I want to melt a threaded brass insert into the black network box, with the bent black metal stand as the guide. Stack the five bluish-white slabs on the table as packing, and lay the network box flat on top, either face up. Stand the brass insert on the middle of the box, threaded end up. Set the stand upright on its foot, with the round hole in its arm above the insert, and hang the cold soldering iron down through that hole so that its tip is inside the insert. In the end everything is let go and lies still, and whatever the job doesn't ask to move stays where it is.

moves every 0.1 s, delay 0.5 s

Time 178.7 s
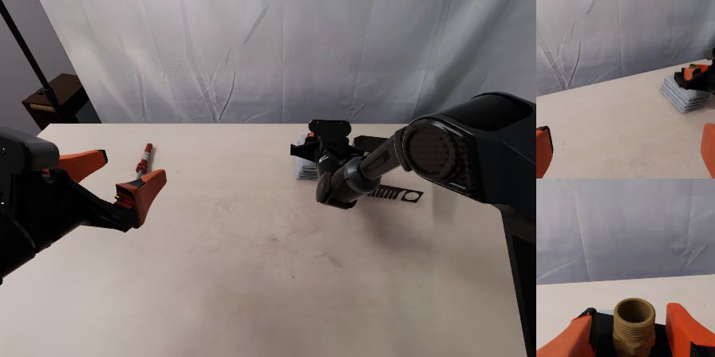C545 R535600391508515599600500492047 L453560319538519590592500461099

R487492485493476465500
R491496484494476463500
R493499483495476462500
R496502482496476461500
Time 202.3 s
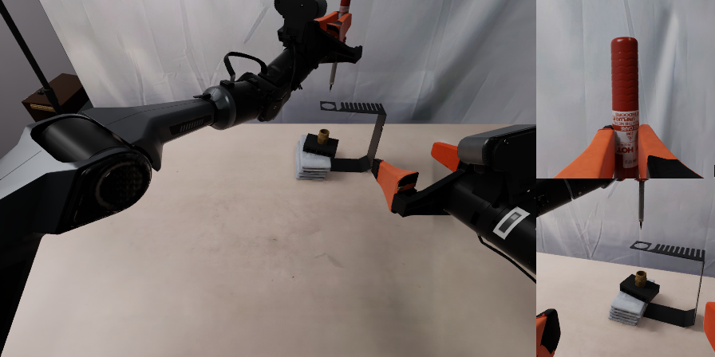C545 R549561325471518594596500530099 L535533388564469571574500433016

L501525500
L500535501
L500543503
L501549504
L501550504
L500544503
L500538503
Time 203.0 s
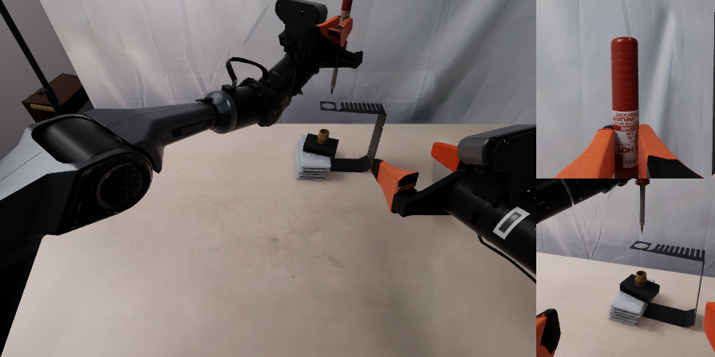C545 R549561325471518594596500530099 L535535387564468570573500432016

L499528503
L499522502
L499516502
L499513502
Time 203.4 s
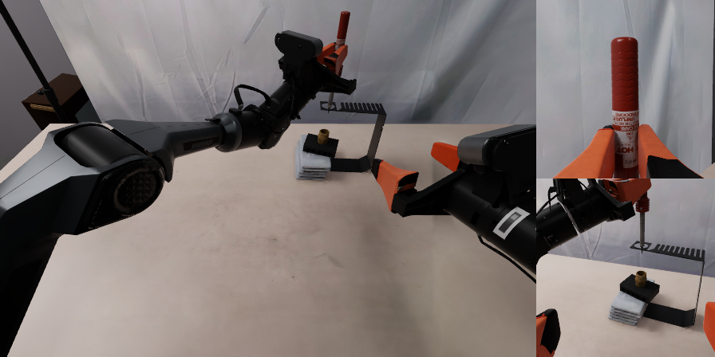C545 R549561325471518594596500530099 L535547387564469570573500432016

L499512502
L499512502
L499512502
L499510502
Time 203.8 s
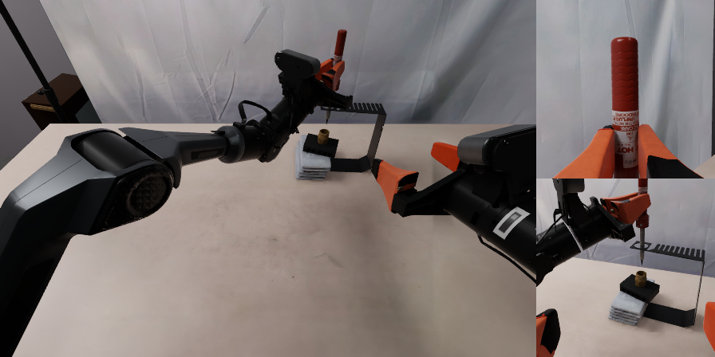C545 R549561325471518594596500530099 L535553387564468570573500432016

L500507501
L500503501
hold
hold
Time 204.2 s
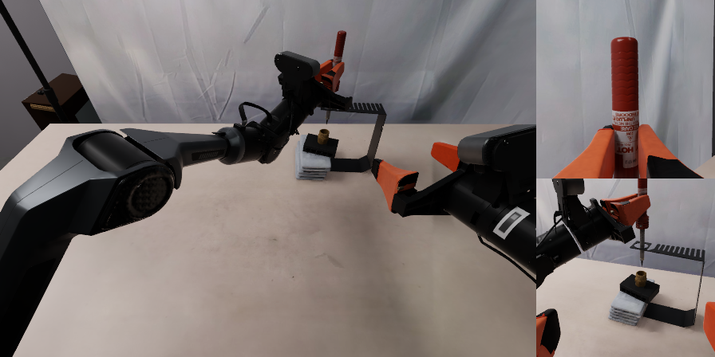C545 R549561325471518594596500530099 L535554387564468570574500432016

hold
hold
L500500500
L500501500
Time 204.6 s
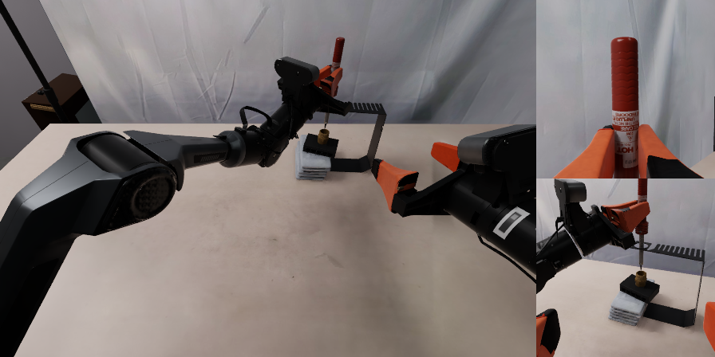C545 R549561325471518594596500530099 L535557388564470571574500433016

L499505501
L499508501
L499511501
L499513501
L499513501
L499513501
L499510501
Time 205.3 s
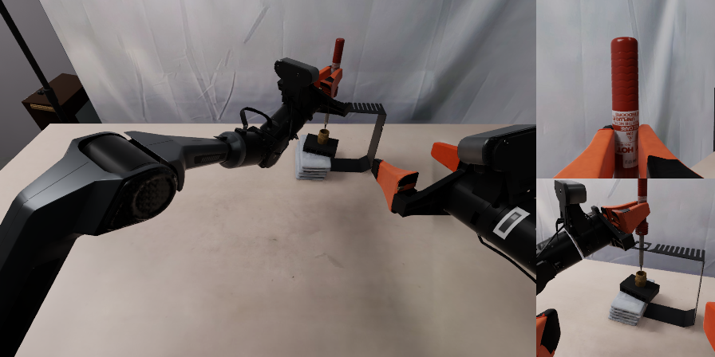C545 R549561325471518594596500530099 L535557388564469570574500433016

L499508501
L499505501
L499503501
L499502501
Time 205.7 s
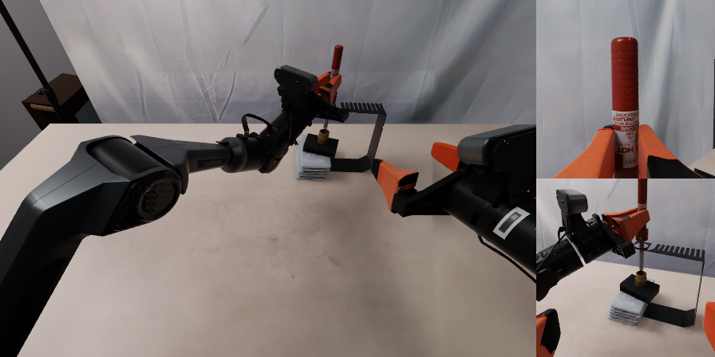C545 R549561325471518594596500530099 L535561388564469570574500432016

L499502501
L499502501
hold
hold
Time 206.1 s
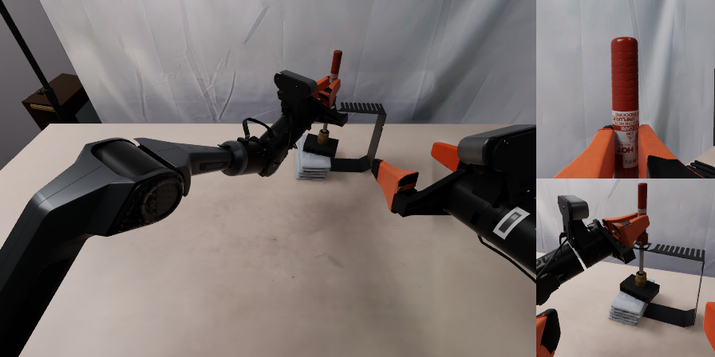C545 R549561325471518594596500530099 L535563388564469570574500432016

hold
hold
L500500500500500500523
L500500500500500500523
L500501500500500500516
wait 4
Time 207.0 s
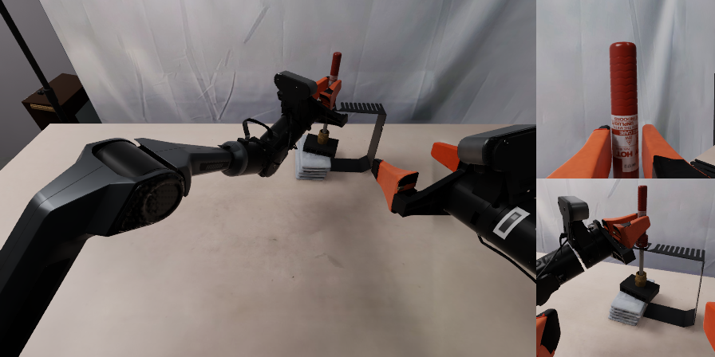C545 R549561325471518594596500530099 L535563388564469570574500432029

L496502495
L492503490
L481504479499500500540
L473500470500500500540
L466498462499500501540
L463499460498500503528
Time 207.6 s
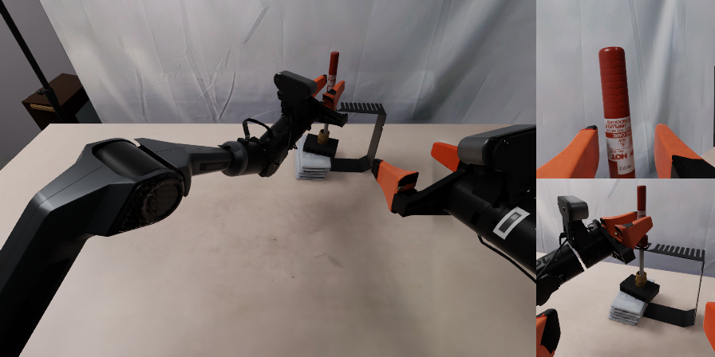C545 R549561325471518594596500530099 L535563388564469570574500432038

L468498467497500503515
L474497475498500502500
L485496486
L493495493
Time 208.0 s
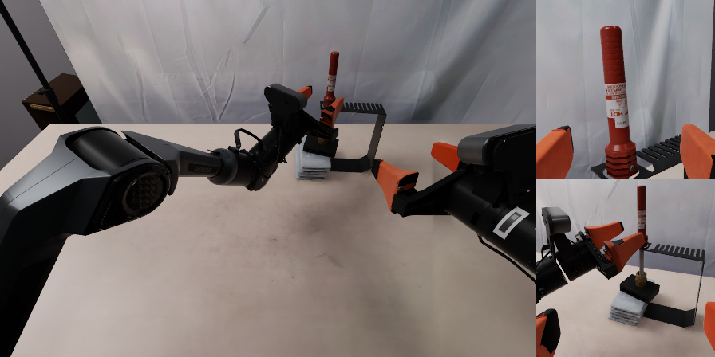C545 R549561325471518594596500530099 L529568380565473571574499432079

L497494498
L498494499
L498494499
L498495499
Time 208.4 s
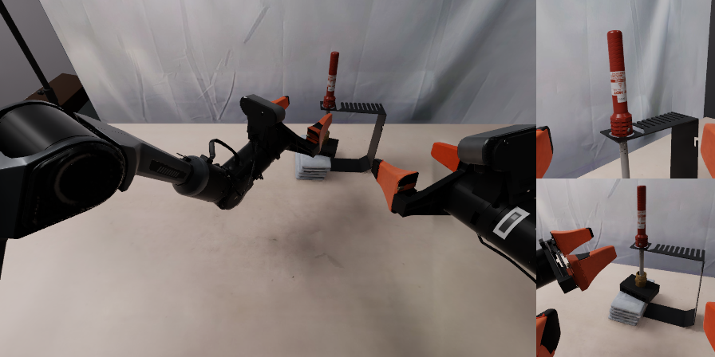C545 R549561325471518594596500530099 L519568369565478572574499433100

L499496499
L500497499
hold
hold
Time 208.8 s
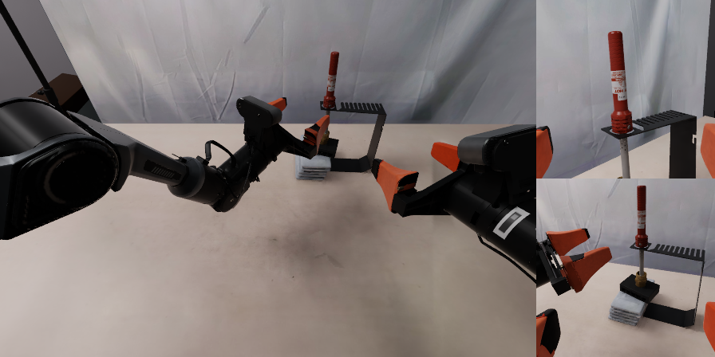C545 R549561325471518594596500530099 L518568369565478572574499433100

hold
hold
hold
hold
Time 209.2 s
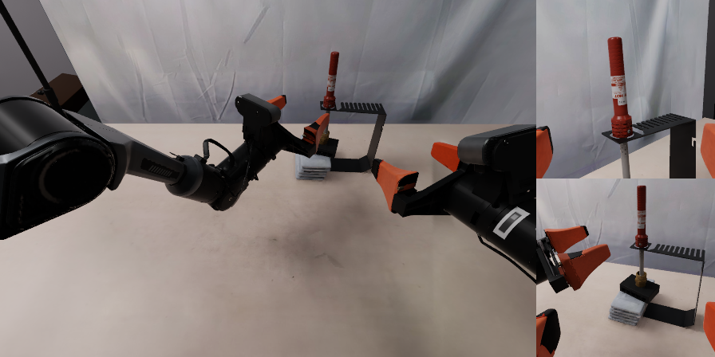C545 R549561325471518594596500530099 L518567368566477572574499432100

hold
hold
hold
hold
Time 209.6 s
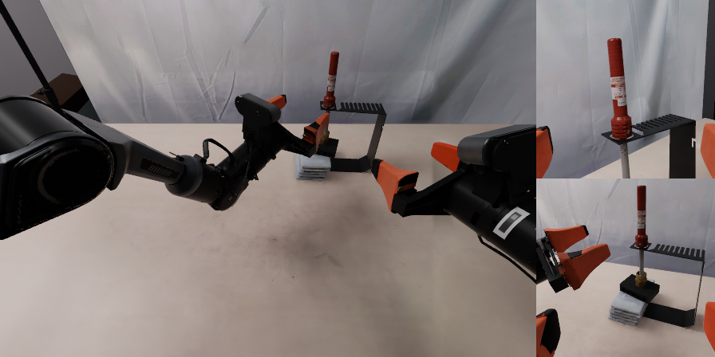C545 R549561325471518594596500530099 L518567368566477572574499432100

hold
hold
hold
hold
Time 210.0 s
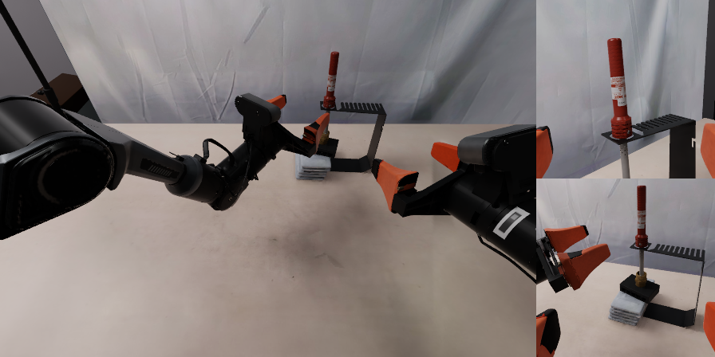C545 R549561325471518594596500530099 L518567368566477572574499432100

done
